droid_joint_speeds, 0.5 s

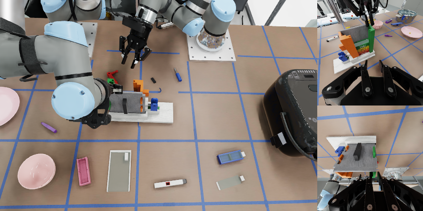R joints 101 -67 80 -66 -82 10, 426 -115 213, -64 3 -77, -4 -100 0, 20. L joints -138 -96 -143 14 104 -13, 283 -49 165, 63 -36 -69, -50 -87 0, 41. Camera 826 17 823, -47 7 -88, 2 100 7

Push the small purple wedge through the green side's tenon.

[-0.26, -0.29, 0.34, -0.50, -0.20, 1.35, 0.64, 0.00, 0.00, 0.00, 0.00, 0.00, 0.00, 0.53]
